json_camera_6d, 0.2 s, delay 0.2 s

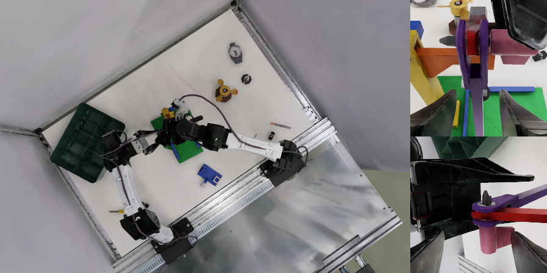R -158 5 1139, -81 -11 58, 59 -22 78, 63. L -180 -2 1209, 88 -45 14, 46 88 -7, 38. Camera 1425, 0 -8 -100
{"right": {"position": [-0.158, 0.005, 1.139], "rotation": [-0.038, -0.970, -0.240, 0.585, -0.216, 0.781], "gripper": 0.063}, "left": {"position": [-0.180, -0.002, 1.209], "rotation": [0.092, -0.122, -0.988, 0.464, 0.884, -0.066], "gripper": 0.038}}

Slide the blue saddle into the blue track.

{"right": {"position": [-0.152, -0.005, 1.137], "rotation": [-0.029, -0.966, -0.257, 0.587, -0.225, 0.778], "gripper": 0.063}, "left": {"position": [-0.183, -0.005, 1.206], "rotation": [0.083, -0.137, -0.987, 0.464, 0.882, -0.084], "gripper": 0.038}}
